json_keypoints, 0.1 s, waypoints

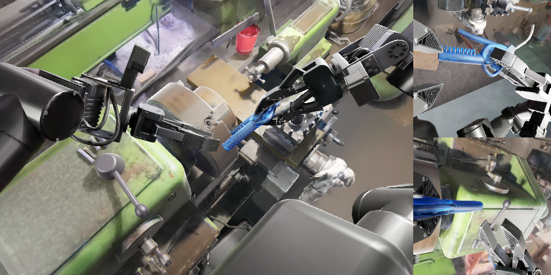R 290 -248 203, 31 68 -66, 82 16 55, 24. L 308 -109 218, -66 -64 -41, -65 21 73, 46. Camera 160 18 662, 33 -26 -91, -62 -79 0
{"right": {"points": [252.5, -330.1, 282.5, 271.6, -251.5, 191.1, 307.9, -244.6, 215.3]}, "left": {"points": [386.5, -33.0, 266.6, 286.3, -102.4, 241.6, 329.5, -116.0, 193.5]}}

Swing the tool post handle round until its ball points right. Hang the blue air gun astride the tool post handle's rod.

{"right": {"points": [238.5, -350.1, 275.7, 275.2, -275.5, 188.6, 292.5, -275.0, 198.6]}, "left": {"points": [407.6, -12.0, 280.4, 307.9, -82.3, 255.2, 351.8, -95.5, 206.7]}}
